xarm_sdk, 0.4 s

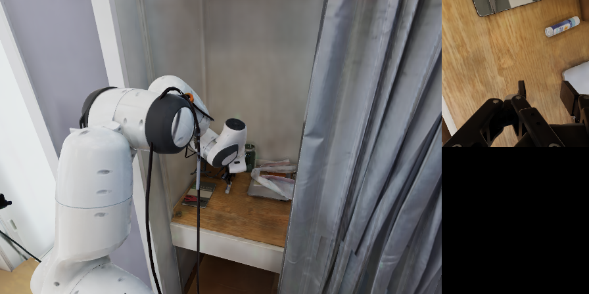R 660 125 201, 31 23 -92, 95 -1 32, 43. Camera -75 -333 782, 74 51 -44, 57 -82 -1
arm.set_servo_cartesian([659.7, 124.7, 200.9, 161.0, -12.6, 93.6])
arm.set_gripper_position(414)

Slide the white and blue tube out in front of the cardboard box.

arm.set_servo_cartesian([734.9, 181.0, 133.3, 180.9, -24.8, 49.7])
arm.set_gripper_position(421)
